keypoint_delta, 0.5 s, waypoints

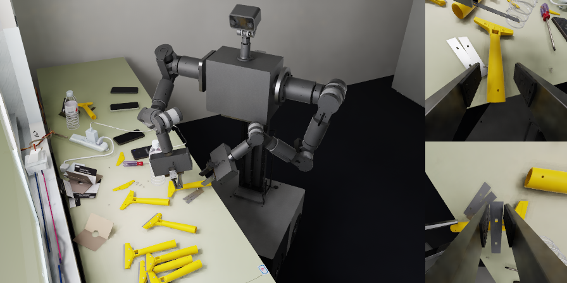R -141 1187 1418, 21 98 -3, -98 21 -3, 18. L -38 1211 1488, -72 70 1, -19 -21 96, 44. Base. Camera 1258, 0 56 83, 100 0 0

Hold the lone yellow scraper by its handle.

R500500500496500500504499500 L501511502501502497499500506 B500500500
